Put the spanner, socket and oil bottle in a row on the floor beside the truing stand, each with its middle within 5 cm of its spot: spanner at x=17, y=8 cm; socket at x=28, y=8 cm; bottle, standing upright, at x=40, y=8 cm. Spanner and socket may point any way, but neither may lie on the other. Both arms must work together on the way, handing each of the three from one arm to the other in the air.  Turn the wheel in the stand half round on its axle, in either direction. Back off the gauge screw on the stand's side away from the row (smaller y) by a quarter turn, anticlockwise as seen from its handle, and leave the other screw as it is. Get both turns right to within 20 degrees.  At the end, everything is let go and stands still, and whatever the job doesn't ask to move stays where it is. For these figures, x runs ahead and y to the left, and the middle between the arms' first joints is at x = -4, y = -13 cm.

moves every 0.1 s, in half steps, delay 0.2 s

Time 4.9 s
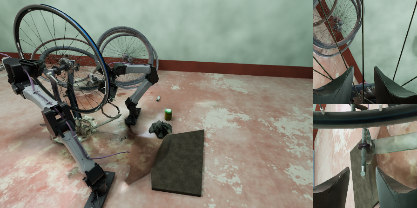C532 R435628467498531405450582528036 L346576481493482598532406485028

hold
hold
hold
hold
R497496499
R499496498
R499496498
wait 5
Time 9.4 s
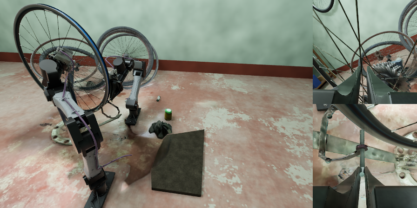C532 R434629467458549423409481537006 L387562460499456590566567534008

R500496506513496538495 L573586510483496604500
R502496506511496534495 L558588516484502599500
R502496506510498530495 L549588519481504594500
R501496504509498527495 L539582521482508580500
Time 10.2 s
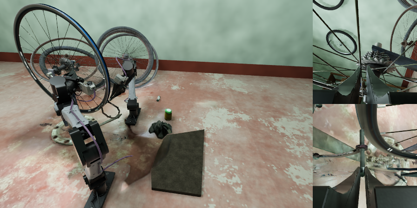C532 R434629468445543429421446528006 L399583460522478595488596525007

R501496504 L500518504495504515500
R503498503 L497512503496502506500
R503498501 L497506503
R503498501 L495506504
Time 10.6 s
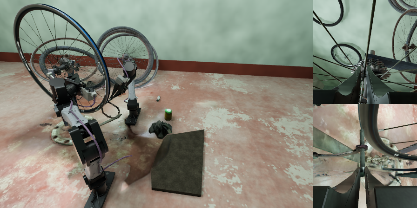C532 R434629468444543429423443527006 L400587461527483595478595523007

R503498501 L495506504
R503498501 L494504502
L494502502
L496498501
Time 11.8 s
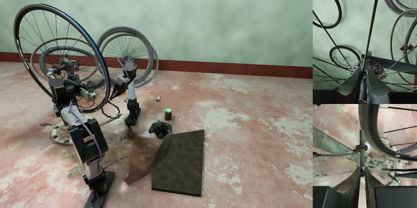C532 R434629468444542429423442527006 L400588461528485595478595521007

L501492497
L501492497
L501494497
L501496497
L501496497
L501496497
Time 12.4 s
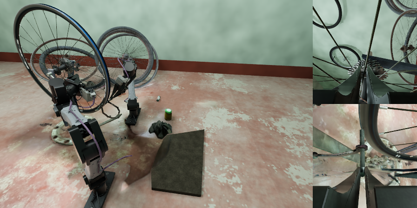C532 R434629468444542429423442527006 L400588461528485595478595522007

hold
L501496497
R504500500498500501531 L501496497503500501519
R504500500498500501531 L501496497503500501519
R500502504500502500522 L501498497503500501511
R493504505
R493504505
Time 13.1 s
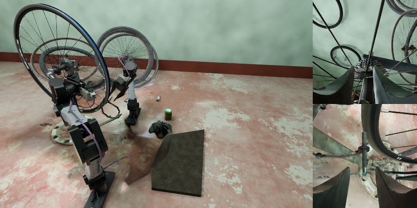C532 R436628467446541427422443526036 L400587461528484595478595523026

R493504505 L500504500
R493504505 L500504500
R502492506 L496506491
R513482506 L493510483
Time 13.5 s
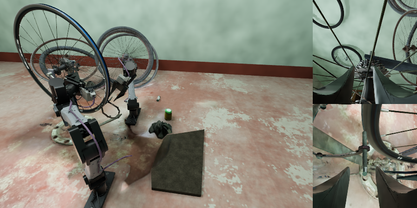C532 R436628467445541427422444527036 L400587461529484594478595523026

R534454504498498501500 L490516465
R547430505496496500500 L490528454495504498500
R563432507501472497500 L490532442492506497500
R574444507509450496500 L494534436492508497500
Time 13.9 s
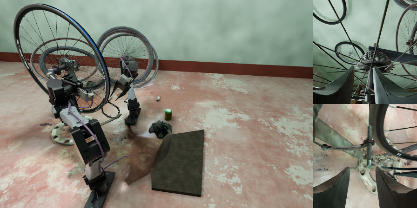C532 R441625470447546428422439518036 L396586455525481595475594525026

R581468515518428497500 L499536449491512495500
R593486517527410498500 L504538466490514491500
R604514523534400499540 L504540488489514487500
R614528528535394497540 L504538500489510487500
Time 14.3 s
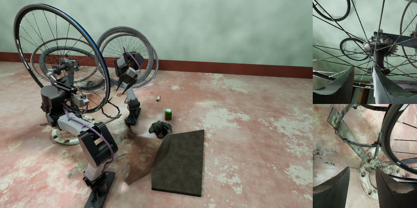C532 R452620472470553421421440490036 L394585444525480595472592527026

R624548535536392494533 L504532505490508491500
R630562539539392491512 L502526506491506493500
R631582549543392489507 L502526506493506494500
R633596557547392488500 L501522504494504496500
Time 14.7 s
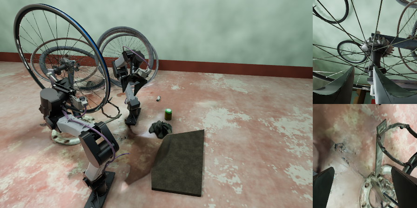C532 R468625476509567426435448444086 L394587444527482595475594525026

R632594566545390484500 L500520504494504496500
R632586572544390480500 L499514503
R630582577543388479500 L499508503
R627580581544388476500 L497508503
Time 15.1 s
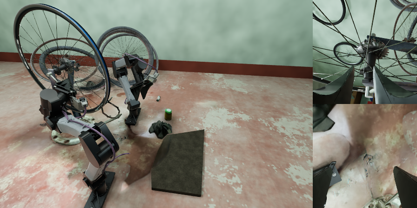C532 R484640484541580457469468411086 L395589444528483594477594524026

R621580583541388473500 L496504501
R618576586539388467500 L496504501
R611574596538392461500 L496502501
R605572600539396457500
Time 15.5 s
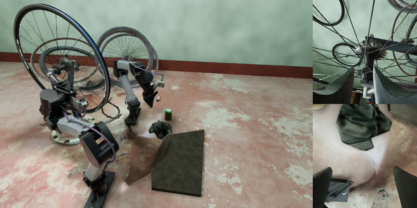C532 R501655493557582502516491402086 L395590444529484594478595523026

R588562603534412456500
R576554599531426458500
R558532580523452465500
R542520563516472476500
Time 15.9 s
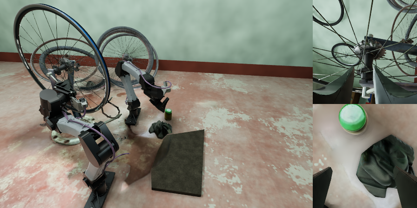C532 R515669506557570543558503418086 L395590444529484595478595523026

R524504544513486484500
R510498535514492492500
R504496526513494495500
R503496523510494494500
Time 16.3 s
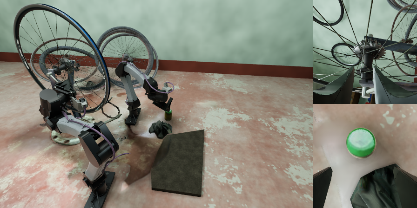C532 R520672511558564550566500425086 L395590444528484595478595523026

R504496520510494494500
R504496520510496494500
R502496516509496494500
R501496513506496498500
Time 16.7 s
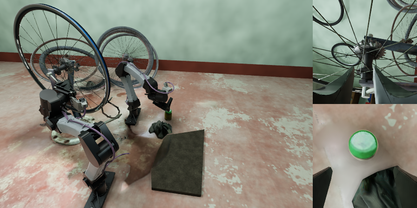C532 R520672512558563552566501425086 L395590444528484595478595523026

R500496506
hold
hold
hold
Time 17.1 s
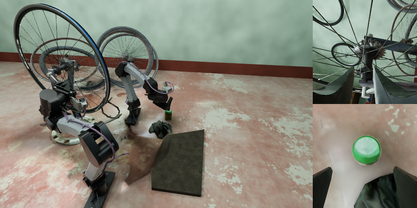C532 R520672514558560555567502426086 L395590444528484595478595523026

hold
hold
hold
hold
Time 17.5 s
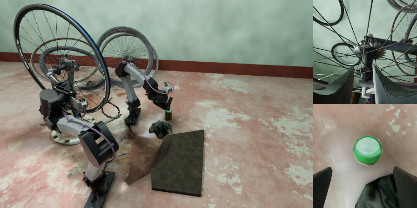C532 R520672514558560555567503426086 L395590444528484595478595523026

R510520498
R518542502
R524560518
R525570535506504509500
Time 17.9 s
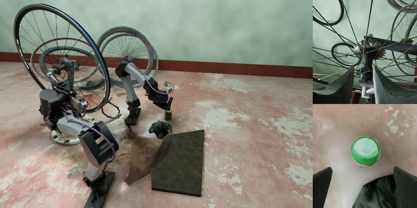C532 R523673513559559554569498427086 L395590444528484595478595523026

R518556534507508512500
R507546527509510516500
R499530513506512515500
R495522504503510514500
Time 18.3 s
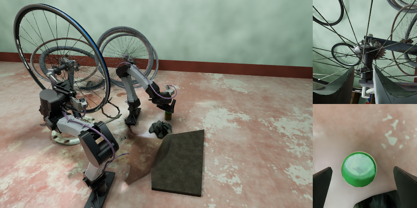C532 R528681518559558556570497429086 L395590444528484595478595523026

R494516500502508510500
R495514498501506508500
R495512498500506506500
R495512498500506506500
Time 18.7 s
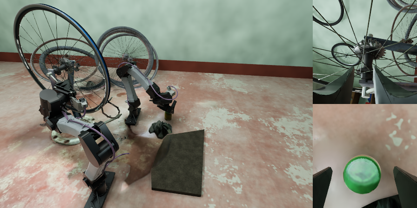C532 R528683519558559556569500428086 L395590444528484595478595523026

R495510498500504504500
R496506500
hold
hold
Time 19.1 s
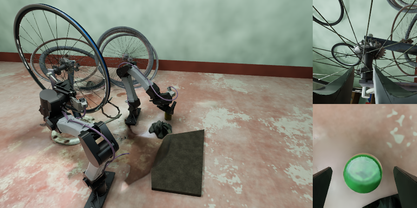C532 R528684519558560555567502426086 L395590444528484595478595523026

hold
hold
R500498500499500498460
R500498500499500498460
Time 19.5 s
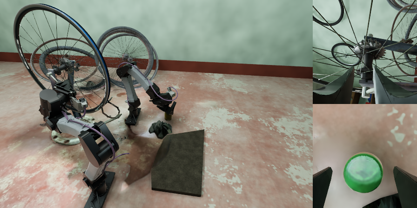C532 R527684519558561554567502426086 L395590444528484595478595523026

R500498500500500500460
R500498500500500500460
R500498500500500500460
R500498500500500500460
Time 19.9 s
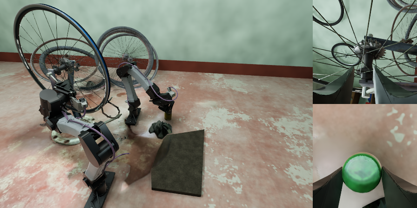C532 R528684519558561554567502426052 L395590444528484595478595523026

R500480500 L503498497501494493500
R500462500 L505498491501488487500
R506436487499506498490 L515498483502480473500
R519412471496512495490 L524498480500474463500
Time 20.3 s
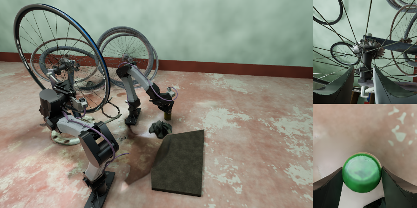C532 R525684520556562555567506426052 L394591444525484595481596521026

R522390437491536495490 L543506479496474446500
R513384409491558499490 L552510479493474434500
R492384387493580505490 L561510476488476427500
R477386378495594509490 L564506472485478424500
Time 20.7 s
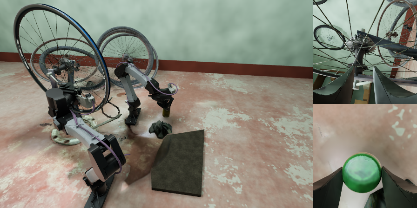C532 R524673515560565547557507418052 L403593441512486598505599513026

R464388377497602508490 L570494466485482424540
R454390378497606508490 L569500462482484421540
R444392380496610506490 L568514464477486421540
R437394381494612502490 L568522466477486421521
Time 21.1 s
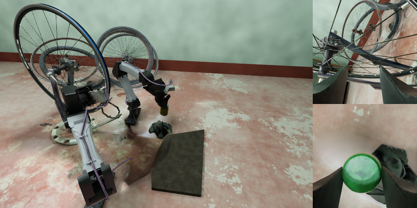C532 R518658497570570512510507401052 L420598437507501600543590497066

R432396378492614501490 L570530466477488421513
R426398379489614500490 L570536466475488422500
R421400377485614500490 L575538468477488421500
R416402376484616498490 L582536469479488420500
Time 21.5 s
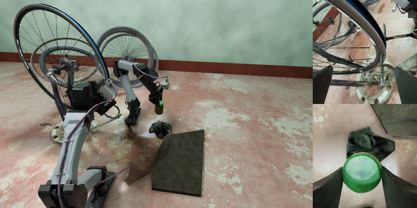C532 R508644481563573473457504410052 L436607432513518598572566479086

R408406377484618498490 L590536477481488419500
R401408382481618497490 L595542486479486420500
R394406385478620494490 L594548493477484427500
R390406391475620493490 L594550497477484436500
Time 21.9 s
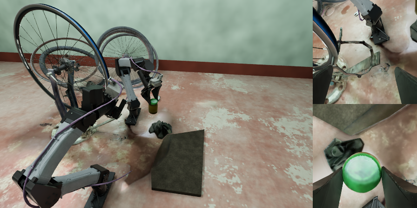C532 R497632464537572441416500446052 L454611428525521595589533470086

R392414403474610493490 L572540503483486451500
R399420413473602491490 L553532509488486460500
R416432435474582493490 L532526522494490474500
R430440448476566494490 L523524530494494485500
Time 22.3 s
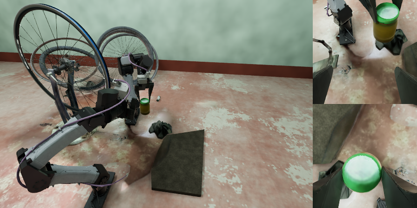C532 R485624451506567426401498490052 L467616428527523594595508471086

R451452468481544497490 L514524520496498495500
R463460478484528498490 L510522509
R474466484487518499490 L510516498497504497500
R477468485487514501490 L508512499497504497500
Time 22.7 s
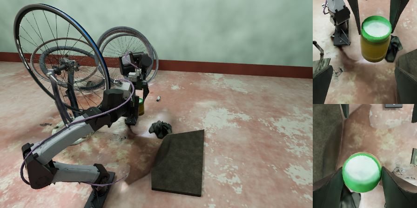C532 R477620445486563424402500518052 L469618432523522595597500476086

R480468487487512501490 L508512499
R480468487487512501490 L507512497
R483472490490510502490 L507510497
R490482491494506500490 L506506498
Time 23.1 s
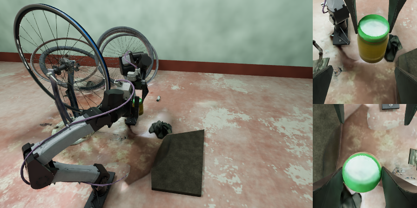C532 R476618444484561423402501521052 L470619432524522594597499475086

R496492495 L504502499
hold
hold
hold
